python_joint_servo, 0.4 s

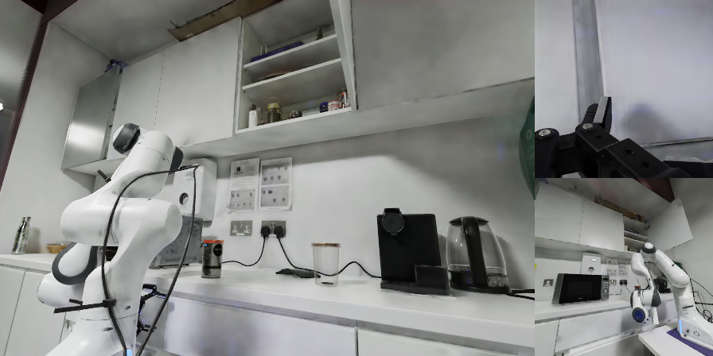R joints 31 28 39 -152 -72 87 90, 268 141 304, 72 -65 -24, -19 16 -97, 88. Camera -373 -580 529, 85 47 25, 48 -88 3
arm.servo_j([0.548, 0.481, 0.675, -2.661, -1.261, 1.519, 1.569])
arm.gripper.move(0.088)

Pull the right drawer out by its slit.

arm.servo_j([0.543, 0.472, 0.662, -2.656, -1.277, 1.524, 1.556])
